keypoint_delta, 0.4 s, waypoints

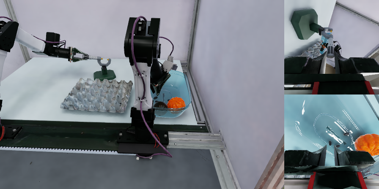R 71 515 819, 34 91 24, 59 -1 -81, 24. L -322 421 1040, 94 25 24, 16 -93 33, 24. Camera 565, 0 55 84, 100 0 0

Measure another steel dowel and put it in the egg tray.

R501512500495499506501499500 L500500500496522492504478508
